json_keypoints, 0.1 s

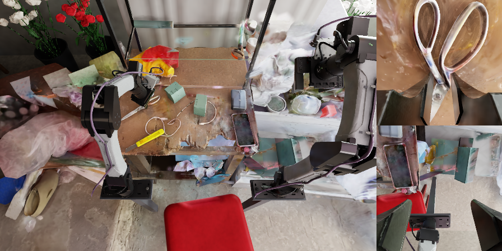R 281 -358 300, 46 -1 -89, 1 -100 1, 87. L 410 282 18, 30 -13 -94, -53 -84 -6, 25. Camera -164 37 855, 48 2 -88, 1 -100 -2
{"right": {"points": [225.4, -357.1, 406.0, 280.9, -304.7, 299.1, 281.5, -411.7, 300.5]}, "left": {"points": [373.8, 297.1, 131.4, 398.2, 262.5, 16.9, 422.3, 300.5, 19.4]}}

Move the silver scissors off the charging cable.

{"right": {"points": [225.4, -357.1, 406.1, 280.8, -304.6, 299.1, 281.4, -411.6, 300.5]}, "left": {"points": [383.4, 300.3, 128.4, 423.3, 279.9, 16.6, 433.5, 297.0, 18.9]}}
